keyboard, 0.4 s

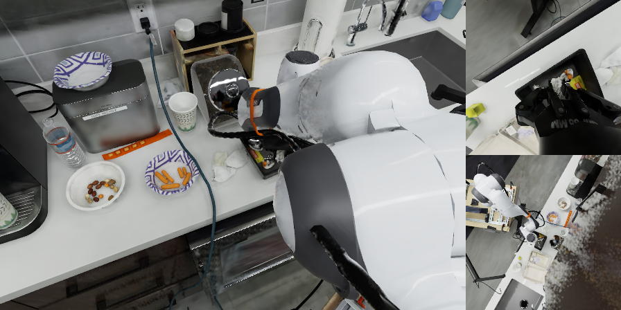R 144 721 520, 0 100 -2, -99 1 14, 26. Camera 758, 0 81 59, 100 0 0

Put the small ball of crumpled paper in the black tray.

> f1 w1 x26
